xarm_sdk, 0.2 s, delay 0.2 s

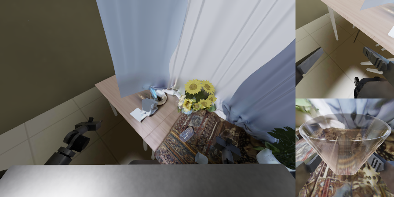R 361 -593 93, 74 -53 -41, -59 -81 -2, 64. L 493 424 113, 72 0 -70, 2 -100 2, 78. Base. Camera 81 1 870, 66 -1 -75, -1 -100 0
right.set_servo_cartesian([361.1, -593.2, 92.8, -176.8, -65.9, -39.1])
right.set_gripper_position(696)
left.set_servo_cartesian([492.9, 424.4, 113.5, 178.1, -45.8, 2.6])
left.set_gripper_position(846)
base.move(0.0, 0.0, 0.0)

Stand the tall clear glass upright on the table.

right.set_servo_cartesian([362.9, -592.6, 73.2, -178.6, -66.6, -37.1])
right.set_gripper_position(249)
left.set_servo_cartesian([492.7, 424.6, 113.6, 178.2, -45.8, 2.5])
left.set_gripper_position(844)
